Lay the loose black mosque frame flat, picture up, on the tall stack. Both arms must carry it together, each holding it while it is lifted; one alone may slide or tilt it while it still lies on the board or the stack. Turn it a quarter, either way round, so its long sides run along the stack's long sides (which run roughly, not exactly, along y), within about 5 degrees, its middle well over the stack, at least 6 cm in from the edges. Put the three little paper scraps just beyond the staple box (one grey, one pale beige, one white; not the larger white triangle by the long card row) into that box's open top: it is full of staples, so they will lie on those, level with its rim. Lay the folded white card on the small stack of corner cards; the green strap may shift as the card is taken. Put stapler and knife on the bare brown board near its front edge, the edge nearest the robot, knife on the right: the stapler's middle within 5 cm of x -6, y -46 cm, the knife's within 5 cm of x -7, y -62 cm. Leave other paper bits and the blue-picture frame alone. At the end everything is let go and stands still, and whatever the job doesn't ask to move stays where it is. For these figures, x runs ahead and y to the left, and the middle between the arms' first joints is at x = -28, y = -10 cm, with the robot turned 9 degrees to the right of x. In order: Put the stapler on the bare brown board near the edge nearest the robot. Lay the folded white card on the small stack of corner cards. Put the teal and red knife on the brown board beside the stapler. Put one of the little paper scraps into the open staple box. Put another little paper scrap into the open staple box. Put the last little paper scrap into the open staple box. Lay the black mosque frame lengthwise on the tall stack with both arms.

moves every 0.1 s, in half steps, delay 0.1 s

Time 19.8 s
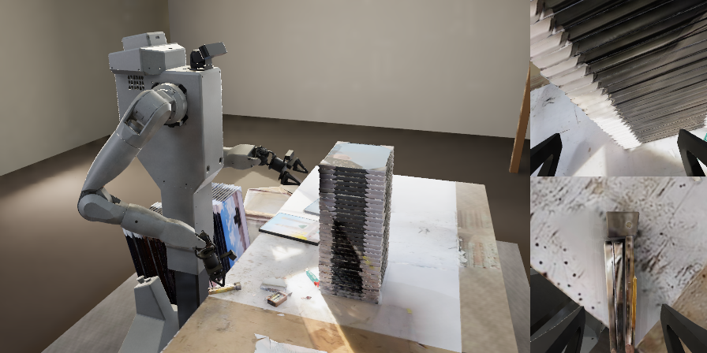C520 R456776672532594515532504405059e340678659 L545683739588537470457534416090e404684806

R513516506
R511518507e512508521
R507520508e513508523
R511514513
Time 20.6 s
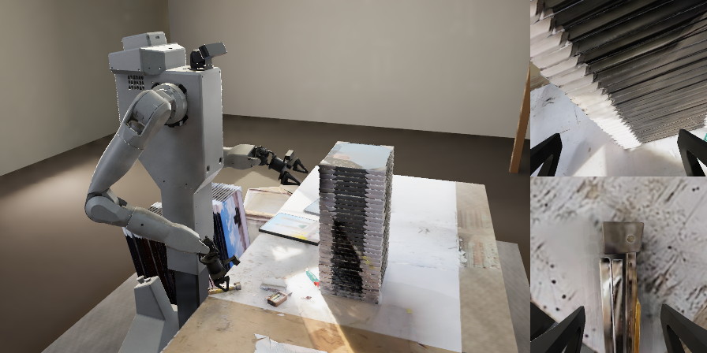C520 R459782673532593514532504405059e345681663 L545683739588537470457534416090e404684806

R506506506499500498460
R505500507499500498460
R502500506502500499460
R502500506502500499473
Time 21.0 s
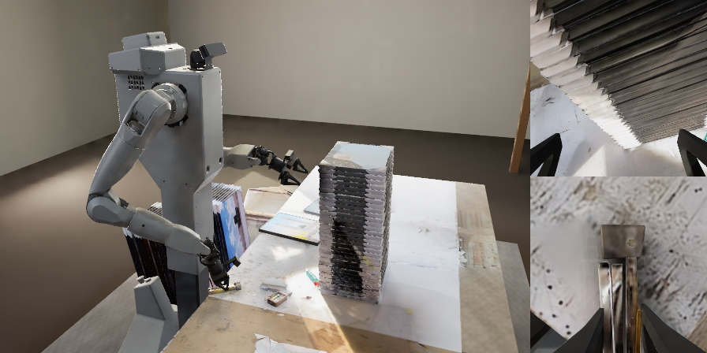C520 R460784673533593514532503405027e346682664 L545683739588537470457534416090e404684806

R501500504500500500473
R501500504499500498473
R501500504
R501498504
hold
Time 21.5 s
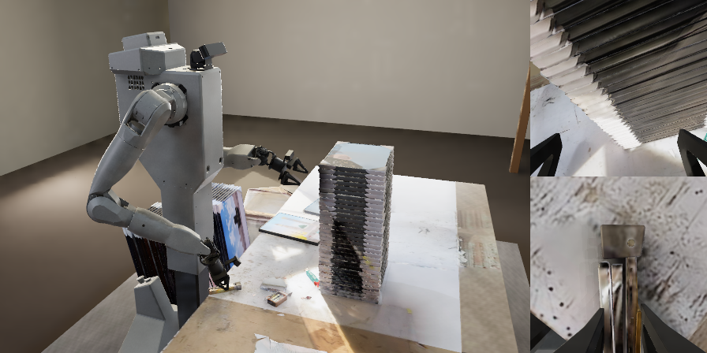C520 R460784673533593514532503405027e346682664 L545683739588537470457534416090e404684806

hold
R496462495
R491424488
R490418461500510500490
R485440429498522501490
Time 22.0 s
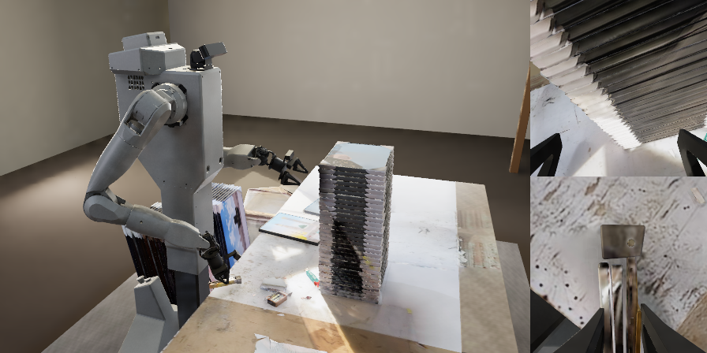C520 R460774673534593515531504405027e343680663 L545683739588537470457534416090e404684806

R485470418498526501490
R489488429500526500490
R490498438503526501490e500500542
R496498465503516501490e504502535
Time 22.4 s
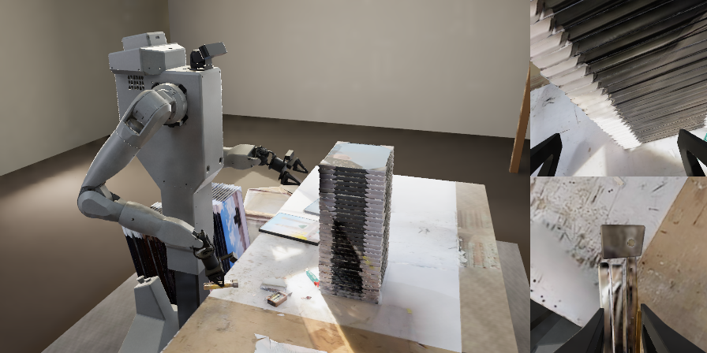C520 R458769656536593507514503401027e339678665 L545683739588537470457534416090e404684806

R496498459503518501490
R496500446503520501490
R495500421498526501490
R496500448498518501490
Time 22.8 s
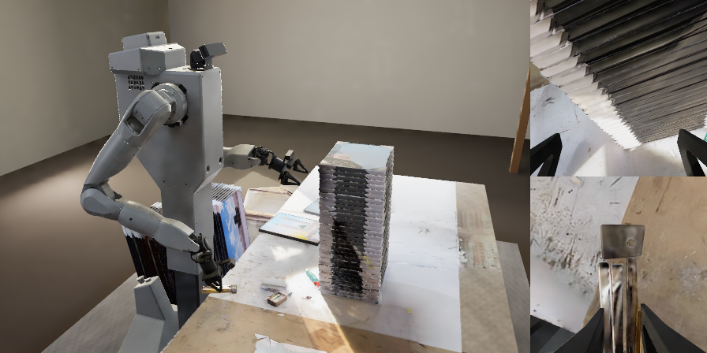C520 R457769646536593504500504400027e340678671 L545683739588537470457534416090e404684806

R501498455500518500490
R500498447502524499490
R498498430502528499490
R499506426500530500490
